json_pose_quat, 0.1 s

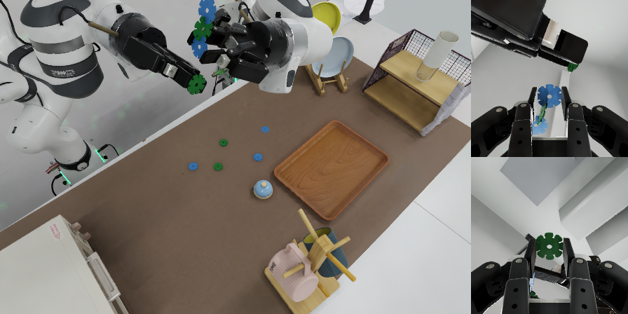R 564 -197 634, 100 5 6, 0 70 -72, 32. L 564 -171 682, 3 -90 43, 95 -11 -30, 32. Camera 877 -376 957, -42 36 -83, 65 76 -1
{"right": {"position": [0.564, -0.197, 0.634], "rotation": [0.676, -0.283, 0.626, -0.265], "gripper": 0.032}, "left": {"position": [0.564, -0.171, 0.682], "rotation": [0.501, 0.301, 0.443, -0.680], "gripper": 0.032}}

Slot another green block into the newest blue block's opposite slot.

{"right": {"position": [0.558, -0.202, 0.639], "rotation": [0.680, -0.282, 0.625, -0.259], "gripper": 0.000}, "left": {"gripper": 0.000}}
